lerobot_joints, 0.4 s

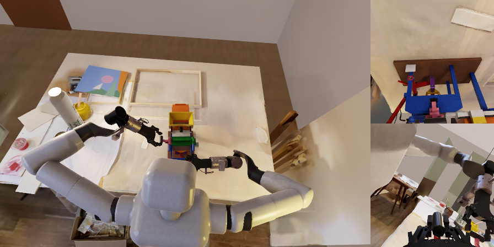R joints 68 67 -99 -115 51 -53 35, 240 -24 200, -21 95 22, 86 8 50, 19. L joints -135 60 127 -110 106 -32 51, 371 104 192, 7 -64 -76, 100 10 1, 56. Camera -195 -36 1152, 57 1 -82, 6 -100 3
{"right_j1.pos": 68.1, "right_j2.pos": 67.0, "right_j3.pos": -99.0, "right_j4.pos": -114.7, "right_j5.pos": 50.9, "right_j6.pos": -53.4, "right_j7.pos": 35.2, "right_grip.pos": 27, "left_j1.pos": -135.0, "left_j2.pos": 60.3, "left_j3.pos": 127.5, "left_j4.pos": -110.4, "left_j5.pos": 106.0, "left_j6.pos": -31.9, "left_j7.pos": 50.7, "left_grip.pos": 79}

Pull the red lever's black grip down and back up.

{"right_j1.pos": 68.1, "right_j2.pos": 67.0, "right_j3.pos": -99.0, "right_j4.pos": -114.7, "right_j5.pos": 50.9, "right_j6.pos": -53.4, "right_j7.pos": 35.2, "right_grip.pos": 9, "left_j1.pos": -134.1, "left_j2.pos": 59.6, "left_j3.pos": 127.4, "left_j4.pos": -110.5, "left_j5.pos": 105.5, "left_j6.pos": -31.5, "left_j7.pos": 49.4, "left_grip.pos": 80}
